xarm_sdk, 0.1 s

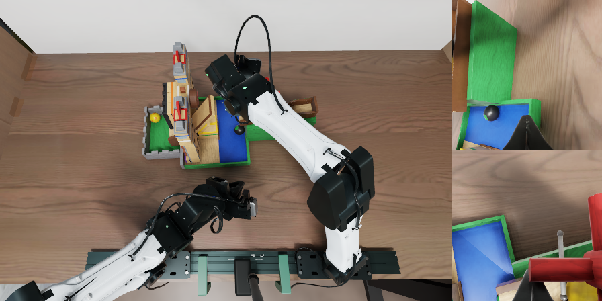R 458 -23 180, 59 -23 -77, -21 -97 12, 0. L 207 10 142, 56 -65 -51, -74 -11 -67, 0. Camera 60 37 806, 34 2 -94, 0 -100 -2
right.set_servo_cartesian([458.2, -23.5, 180.3, 171.0, -38.6, -6.7])
right.set_gripper_position(0)
left.set_servo_cartesian([206.6, 10.0, 141.9, -127.2, -33.0, -116.8])
left.set_gripper_position(0)

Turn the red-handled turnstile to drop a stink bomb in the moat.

right.set_servo_cartesian([461.2, -21.9, 188.5, 172.2, -39.3, -6.9])
left.set_servo_cartesian([206.4, 9.8, 141.9, -127.2, -33.0, -116.8])
